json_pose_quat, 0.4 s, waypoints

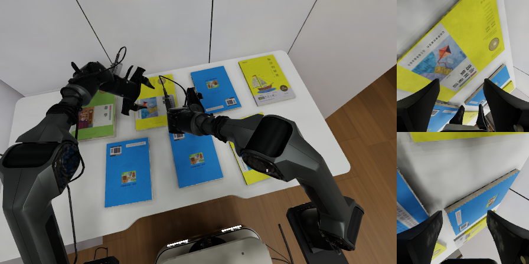R 447 -89 43, 51 -45 -74, 83 0 56, 70. L 524 101 79, 20 -46 -87, 70 -55 45, 69. Camera 93 9 664, 39 -9 -92, -23 -97 0
{"right": {"position": [0.447, -0.089, 0.043], "rotation": [0.358, 0.704, 0.611, 0.048], "gripper": 0.070}, "left": {"position": [0.524, 0.101, 0.079], "rotation": [0.259, 0.882, 0.395, -0.003], "gripper": 0.069}}

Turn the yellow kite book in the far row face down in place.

{"right": {"position": [0.452, -0.083, 0.054], "rotation": [0.283, 0.819, 0.489, 0.098]}, "left": {"position": [0.515, 0.109, 0.073], "rotation": [0.244, 0.914, 0.324, -0.004], "gripper": 0.070}}
